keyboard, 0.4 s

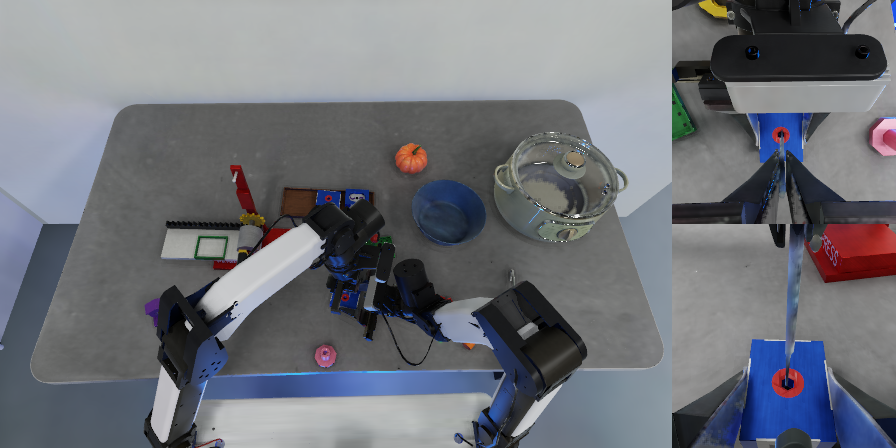R 22 887 283, -84 50 21, 24 0 97, 46. L 29 783 280, 16 99 -4, -24 1 -97, 3. Camera 914, 0 88 47, 100 0 0

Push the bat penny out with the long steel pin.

R> x45 L> a1 f5 w1 j1 x3
